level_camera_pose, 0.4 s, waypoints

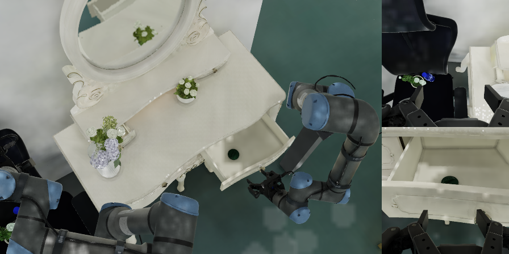R 284 1814 503, -47 57 67, 82 0 57, 73. L -579 1336 382, -28 89 37, 81 0 59, 88. Camera 1902, 0 93 38, 100 0 0
R571953376453557567582500557073 L355834346472589537581500559088

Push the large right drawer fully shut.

R569954379454559566582500557032
